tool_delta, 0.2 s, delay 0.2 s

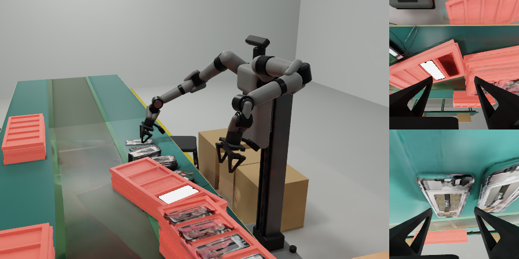R -313 832 2114, -39 91 -11, 22 -2 -97, 88. L 118 611 1286, -24 97 -9, 34 -1 -94, 89. Camera 860, 0 34 94, 100 0 0

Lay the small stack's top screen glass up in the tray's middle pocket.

R464528416504499501501 L494479503502499497500
